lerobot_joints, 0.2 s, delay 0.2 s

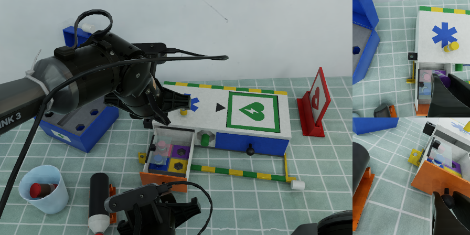R joints 78 129 -73 -80 60 110, 278 73 41, 89 -1 -46, 15 -94 30, 18. L joints -32 105 -81 10 47 -32, 389 77 147, 44 -13 -89, -16 -99 6, 15. Camera 10 22 557, 66 3 -75, 0 -100 -4
{"right_j1.pos": 77.7, "right_j2.pos": 128.8, "right_j3.pos": -72.5, "right_j4.pos": -79.8, "right_j5.pos": 59.8, "right_j6.pos": 110.5, "right_grip.pos": 18, "left_j1.pos": -31.9, "left_j2.pos": 104.6, "left_j3.pos": -81.3, "left_j4.pos": 10.1, "left_j5.pos": 46.7, "left_j6.pos": -32.5, "left_grip.pos": 15}

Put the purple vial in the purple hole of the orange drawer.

{"right_j1.pos": 77.7, "right_j2.pos": 128.8, "right_j3.pos": -72.5, "right_j4.pos": -79.8, "right_j5.pos": 59.8, "right_j6.pos": 110.5, "right_grip.pos": 0, "left_j1.pos": -38.3, "left_j2.pos": 108.8, "left_j3.pos": -82.9, "left_j4.pos": 13.1, "left_j5.pos": 45.5, "left_j6.pos": -40.4, "left_grip.pos": 0}
